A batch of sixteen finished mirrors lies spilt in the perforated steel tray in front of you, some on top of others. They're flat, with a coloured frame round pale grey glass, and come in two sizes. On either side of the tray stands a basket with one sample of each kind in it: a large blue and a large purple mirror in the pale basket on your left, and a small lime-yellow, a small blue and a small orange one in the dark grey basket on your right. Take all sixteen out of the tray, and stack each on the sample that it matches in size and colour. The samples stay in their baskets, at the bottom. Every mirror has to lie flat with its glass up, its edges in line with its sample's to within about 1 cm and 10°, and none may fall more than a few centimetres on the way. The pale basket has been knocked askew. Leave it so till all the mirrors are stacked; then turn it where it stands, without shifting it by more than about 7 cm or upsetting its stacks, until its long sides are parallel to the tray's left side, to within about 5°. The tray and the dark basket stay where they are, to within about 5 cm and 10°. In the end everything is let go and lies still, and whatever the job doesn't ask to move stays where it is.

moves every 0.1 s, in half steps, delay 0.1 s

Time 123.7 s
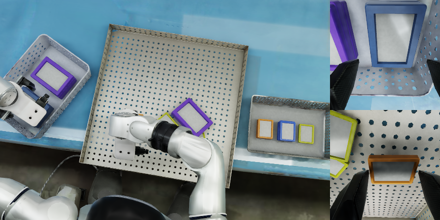C579 R479732288507597521401503516057e517668259 L407724300488599511439502421078e411657254

hold
hold
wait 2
R524498506498508501490
R547496512496518501490
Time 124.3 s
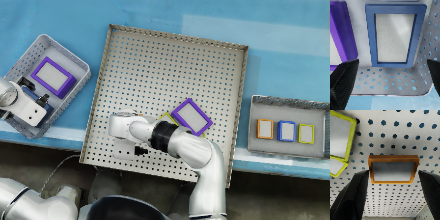C579 R480732288507597521402503517057e518668259 L407724300488599511439502421078e411657254

R564496516494526502490
R567498511493528504490
R571498510493530504490
R570496508495530503490
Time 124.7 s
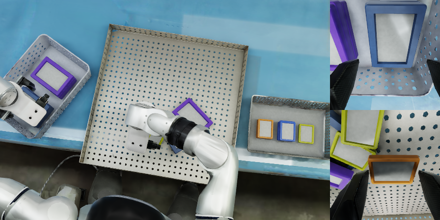C579 R493731292509598517406503535057e526667258 L407724300488599511439502421078e411657254

R568496507495530505490
R568494507495530505490
R569494504495530505490
R569494504497532505490
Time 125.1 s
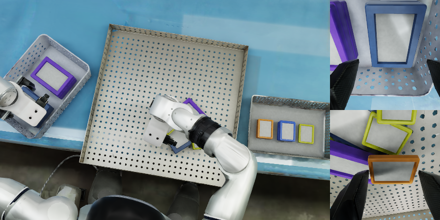C579 R507729294510599513415501553057e535666255 L407724300488599511439502421078e411657254

R571492502497534503490
R570492500499534502490
R570490498499534504490
R572490497499534504490
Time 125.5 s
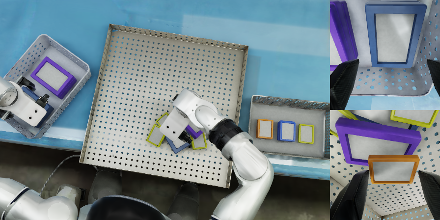C579 R521727294511599510429501570057e542664252 L407724300488599511439502421078e411657254

R569488496499536504490
R571488493501536502490
R575486492501538502490
R572484491501538502490
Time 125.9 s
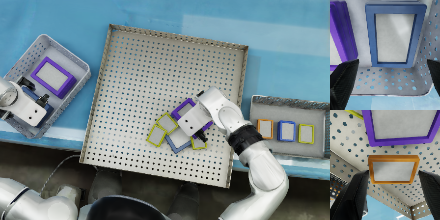C579 R534725293512599508446499584057e548663247 L407724300488599511439502421078e411657254

R571484487501540502490
R573484487500540500490
R572488483500542500490
R571490481500542500490
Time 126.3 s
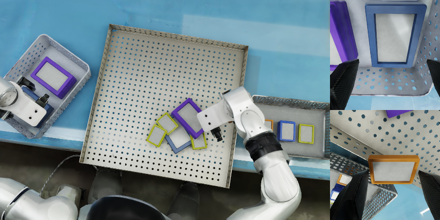C579 R547722290513599506468499595057e552661242 L407724300488599511439502421078e411657254

R574496476499544498490
R574502474499542496490
R573514470497542495490
R572522468497542495490
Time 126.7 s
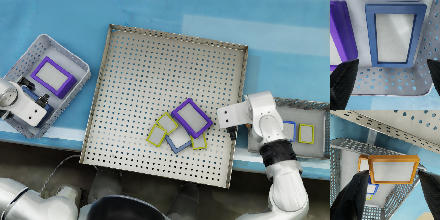C579 R560721286515599502493499600057e555661239 L407724300488599511439502421078e411657254

R564534468497538495490
R558540470497536495490
R538542479497524495490
R522540490499514496490
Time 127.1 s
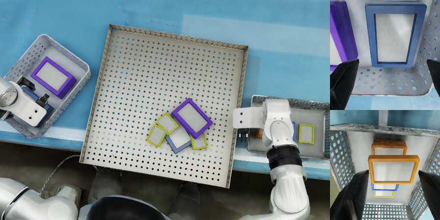C579 R569728281517598495514502599057e556664238 L407724300488599511439502421078e411657254

R512532497499506496490
R510528497
R508520498
R507518496
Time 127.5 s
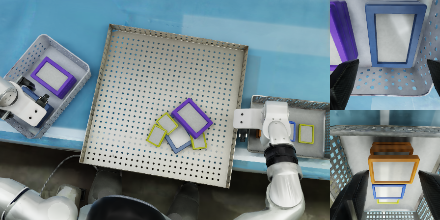C579 R569733281518598495516502599057e555667239 L407724300488599511439502421078e411657254

R505514497
R505512497
R505508497
R507506496
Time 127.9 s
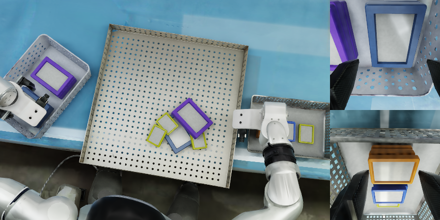C579 R569734281518598495516502599057e554668239 L407724300488599511439502421078e411657254

R507506496
R507504496
R505504495
R503504497
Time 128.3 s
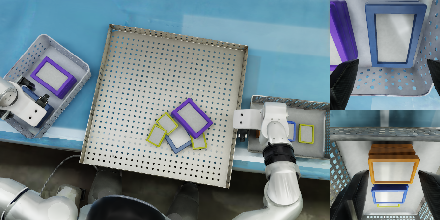C579 R570734281518598495517502599057e554668239 L407724300488599511439502421078e411657254

R501502498
hold
R500500500500500500514
R500500500500500500511
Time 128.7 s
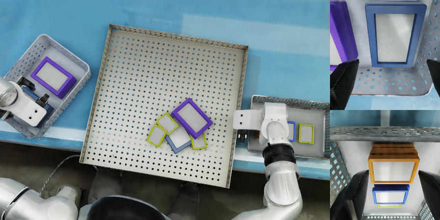C579 R570735280518598494516503599059e554668239 L407724300488599511439502421078e411657254

R500500500500500500508
hold
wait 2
R500488500
R500476500
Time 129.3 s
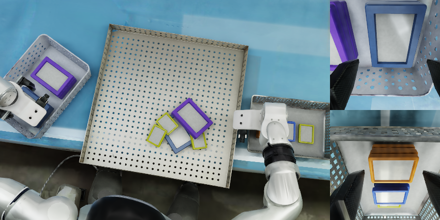C579 R570735280518598495516502599067e555667239 L407724300488599511439502421078e411657254

R496454501501500502500
R494438500
R468444503506502515500
R439458504509502527500
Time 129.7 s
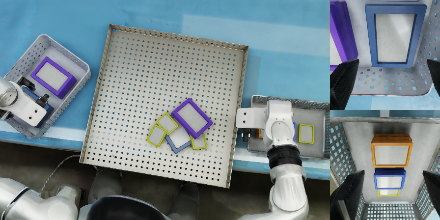C579 R569725280517598496516501599067e556664237 L407724300488599511439502421078e411657254

R420470503513502534500
R414472504516502535500
R411478501516504537500
R409484500519506538500
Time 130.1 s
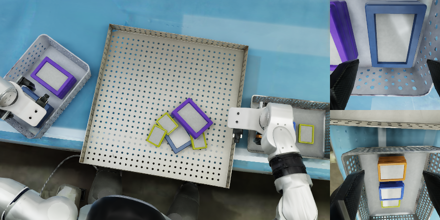C579 R556721280497600503519497598067e559661232 L407724300488599511439502421078e411657254

R409492493519510538500e515512469
R409494491519512538500e513516470
R410494495520516534500
R413494499518516530500
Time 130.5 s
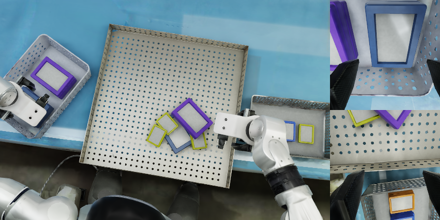C579 R541722278476596514528492596067e561663227 L407724300488599511439502421078e411657254

R414500494515518525500
R415504494512518522500
R417506493510518516500
R415508492510516514500
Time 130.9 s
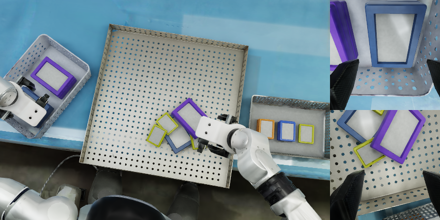C579 R527723277466591525539489591067e561666227 L407724300488599511439502421078e411657254

R419510491508514508500
R421510492507512504500
R424512494506510500500
R430514492505508497500
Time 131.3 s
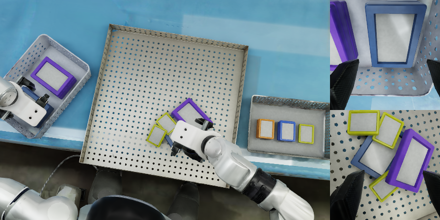C579 R512726277464588533547486587067e558672233 L407724300488599511439502421078e411657254

R457510493503506497500
R465510493505502495500e471538524
R466512497506502492500
R455510495507498494500
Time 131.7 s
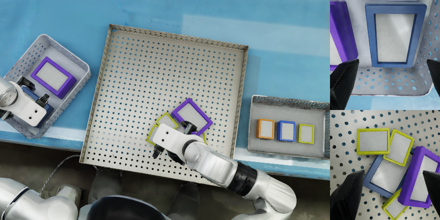C579 R502728276467587536548483586067e552679239 L407724300488599511439502421078e411657254

R477506498504502493500
R481506499503502495500
R481508497503500495500e486496518
R481506497e488488518
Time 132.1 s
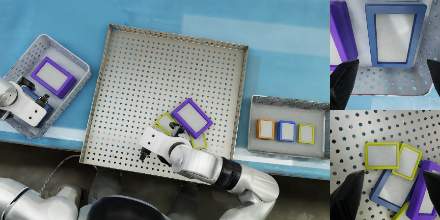C579 R499729276471587539548478585067e547684242 L407724300488599511439502421078e411657254

R480508493501498498500
R479510491
R480506493502498499500
R482506494
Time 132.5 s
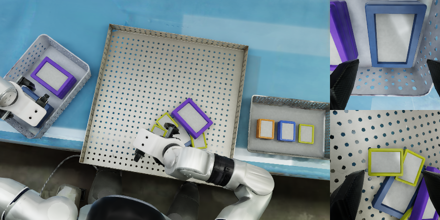C579 R496730276472587540547476585067e545683245 L407724300488599511439502421078e411657254

R486504493499498498500e491490513
R491502496e497486511
R493500496
R494502493
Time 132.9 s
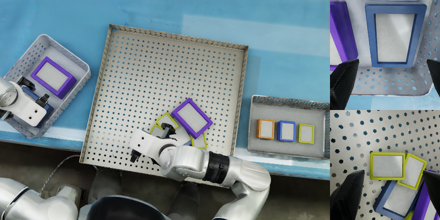C579 R495731276474588540546475585067e543682246 L407724300488599511439502421078e411657254

R493498496
R493498498
R495498497
R495498497
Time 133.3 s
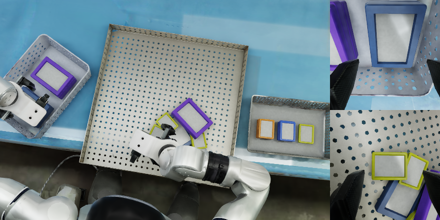C579 R494731275474588540546475585067e543682246 L407724300488599511439502421078e411657254

R496498499
hold
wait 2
R504518501501500502500
R509534502501500504500
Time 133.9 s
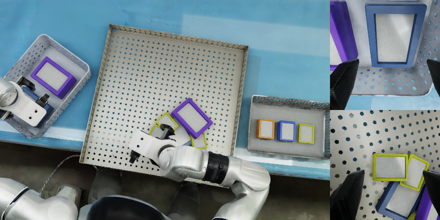C579 R493732274472588538546477586067e544683246 L407724300488599511439502421078e411657254

R510538508
R508532508
R508522508
R508516506
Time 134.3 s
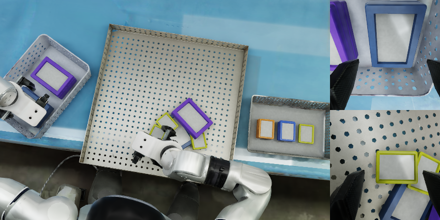C579 R495737275470587539546477586067e545685244 L407724300488599511439502421078e411657254

R507510504
R506508500
R508506498
R506504500
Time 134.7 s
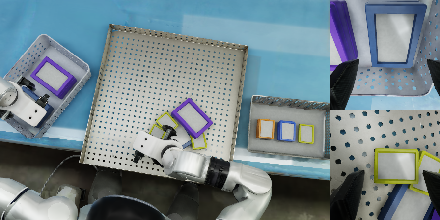C579 R495738276470587539546477586067e545685244 L407724300488599511439502421078e411657254

R506504500501500498471
R504502501501500498471
R502502499500500500482
R504502499499500498482
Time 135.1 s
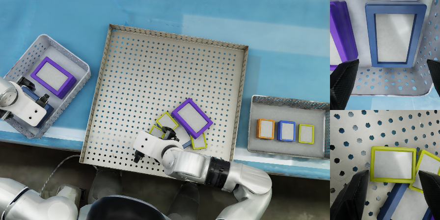C579 R495738276471587540546476585057e545685244 L407724300488599511439502421078e411657254

R502502499499500498482
R501494498
R499486498
R497472497
R491460498
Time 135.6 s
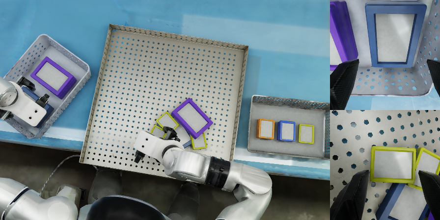C579 R496737276473587540546475585057e545684244 L407724300488599511439502421078e411657254

R489456497
R491456496
R493470496
R493484498
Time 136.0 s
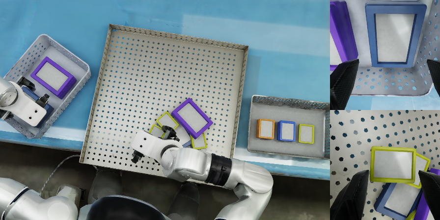C579 R495731275472587540546475585057e545682245 L407724300488599511439502421078e411657254

R496492499
R496494501
R495494503
R497494503
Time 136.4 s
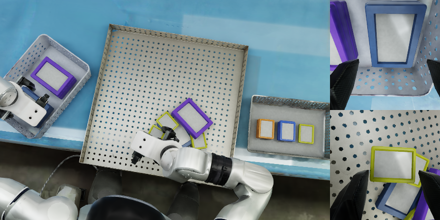C579 R495730275472587540546476585057e545682245 L407724300488599511439502421078e411657254

R497496503
hold
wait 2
R515498519507512504490
R532498535512526505490
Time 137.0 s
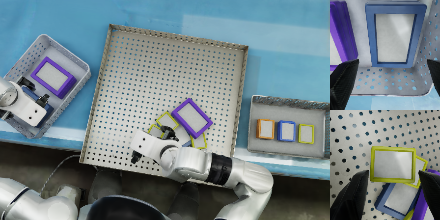C579 R495730275472587541547476585057e545682245 L407724300488599511439502421078e411657254

R546498548517536508490
R550494555519540507490
R556494555520542507490
R556492555520542507490
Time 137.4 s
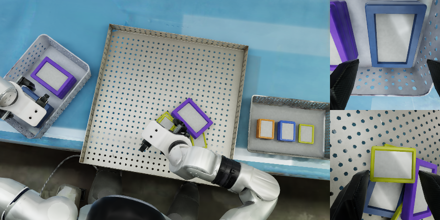C579 R503730283479581554566471569057e548684241 L407724300488599511439502421078e411657254

R560490552520544507490
R561488550520544505490
R562490545518544506490
R564490545518544506490
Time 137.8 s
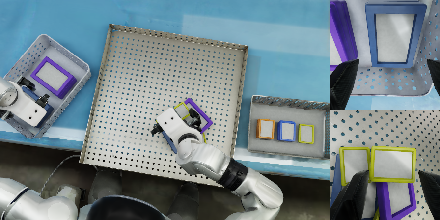C579 R513728292492575566582468547057e550686237 L407724300488599511439502421078e411657254

R567490540518544506490
R570488537518544506490
R571488533516544506490
R570486531517546508490
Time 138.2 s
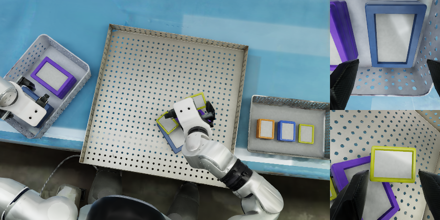C579 R524727298507568573592468521057e550688235 L407724300488599511439502421078e411657254

R571486526515546508490
R570486523515546508490
R569486519513544509490
R570488514513544511490
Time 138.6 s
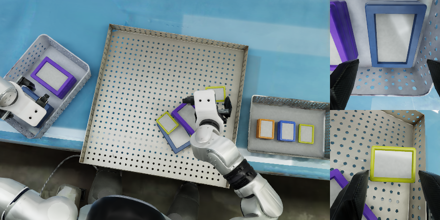C579 R537725302525562574595471492057e550689234 L407724300488599511439502421078e411657254

R572488512511544511490
R571486510511544511490
R572484506512544513490
R573486501512544513490
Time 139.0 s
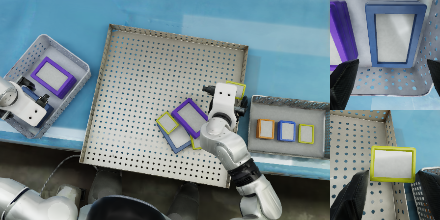C579 R548723304539560570592480466057e550690233 L407724300488599511439502421078e411657254

R574486497512544513490
R575486494512544513490
R572488491510544514490
R574490489510544516490e496506501
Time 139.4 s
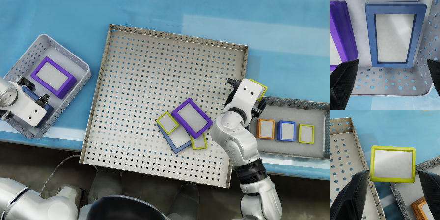C579 R561721303551560562581490442057e550690233 L407724300488599511439502421078e411657254

R572494483509544516490e496506499
R573492480510544514490
R574494474508544514490
R567498474509544516490
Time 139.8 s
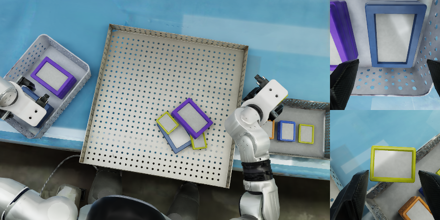C579 R573720300560562550564500423057e550691233 L407724300488599511439502421078e411657254

R564502468507542517490
R563502466507542517490
R557506464505542517490
R556508462505542517490
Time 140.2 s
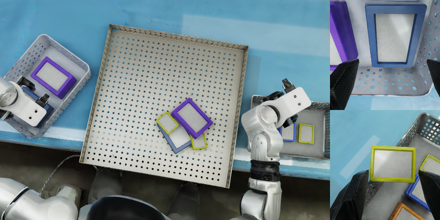C579 R584722294564568536541509409057e550690233 L407724300488599511439502421078e411657254

R551514457503542518490
R544518457501540518490
R532510471501528512490
R526510472501524510490
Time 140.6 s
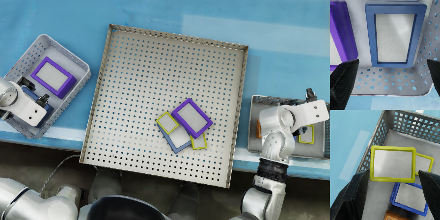C579 R591725287562576522518513403057e550689234 L407724300488599511439502421078e411657254

R522510473501522510490
R522510473501522510490
R520504480502516506490
R516502483501514504490
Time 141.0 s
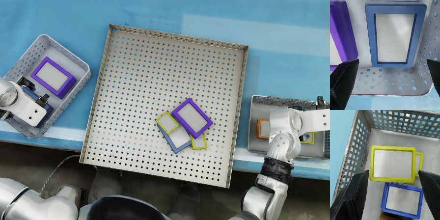C579 R593728283558580515505514401057e551689234 L407724300488599511439502421078e411657254

R514500484501512502490
R514500484499512502490
R513500486499510502490
R514502484499512502490
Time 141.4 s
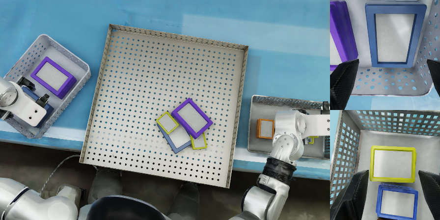C579 R594730280556582510497514401057e551688234 L407724300488599511439502421078e411657254

R514500484501510502490
R512496491500508500490
R509494495
R507496496
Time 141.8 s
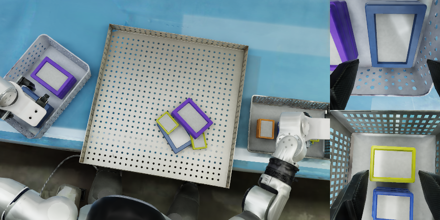C579 R595731279554584508492514401057e551688234 L407724300488599511439502421078e411657254

R506494498
R504494501
R504494501
R504494501
R502496499
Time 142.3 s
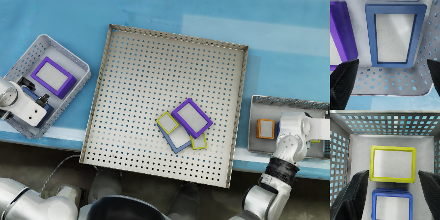C579 R596730279555583507492514401057e551688234 L407724300488599511439502421078e411657254

hold
hold
hold
hold
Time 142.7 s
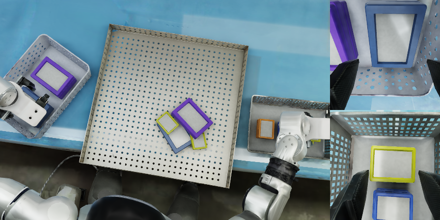C579 R596730279555583508492514401057e551688235 L407724300488599511439502421078e411657254

R499518498
R499536498
R499542498
R499538496
R501526498
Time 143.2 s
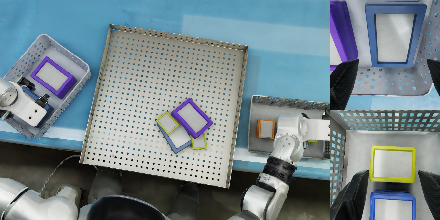C579 R595735279555583508492515401057e550688235 L407724300488599511439502421078e411657254

R499518498
R500510500
R499504502
R498504501
